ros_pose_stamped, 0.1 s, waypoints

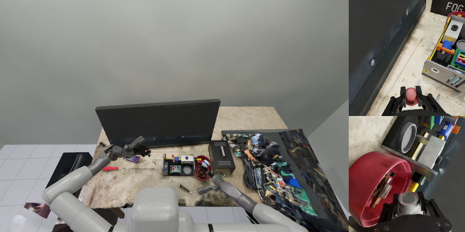R 421 -260 88, 78 40 -49, 23 55 80, 36. L 525 129 164, 43 -69 -58, -85 -53 0, 19. Camera -82 -40 1149, 70 -2 -72, -2 -100 1
right_pose: {position: {x: 0.4212, y: -0.2603, z: 0.0884}, orientation: {x: 0.296, y: 0.811, z: 0.370, w: 0.344}}
right_gripper: {position: 0.0358}
left_pose: {position: {x: 0.5251, y: 0.1290, z: 0.1644}, orientation: {x: 0.777, y: -0.430, z: 0.403, w: 0.223}}
left_gripper: {position: 0.0186}

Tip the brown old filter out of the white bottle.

right_pose: {position: {x: 0.4212, y: -0.2603, z: 0.0784}, orientation: {x: 0.205, y: 0.841, z: 0.325, w: 0.382}}
right_gripper: {position: 0.0000}
left_pose: {position: {x: 0.5254, y: 0.1285, z: 0.1637}, orientation: {x: 0.777, y: -0.430, z: 0.403, w: 0.223}}
left_gripper: {position: 0.0000}
